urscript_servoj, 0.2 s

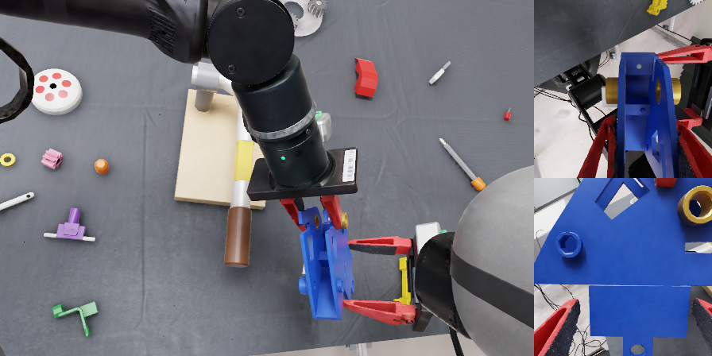R joints 2 128 -14 -81 -50 65, 181 -31 237, 23 90 -37, 88 -36 -33, 73. L joints -46 150 -54 -33 59 -71, 239 28 287, -48 -47 -74, -11 -81 58, 31. Camera 153 198 700, 31 -25 -92, -10 -97 24
servoj([0.0285, 2.2312, -0.2377, -1.4191, -0.8785, 1.1298]) # right
rq_move(51) # right
servoj([-0.7992, 2.6265, -0.9463, -0.5786, 1.0226, -1.2324]) # left
rq_move(169) # left

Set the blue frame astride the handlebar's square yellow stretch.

servoj([0.0325, 2.2174, -0.2292, -1.4082, -0.8800, 1.1303]) # right
rq_move(49) # right
servoj([-0.8016, 2.6266, -0.9463, -0.5850, 1.0155, -1.2321]) # left
rq_move(255) # left
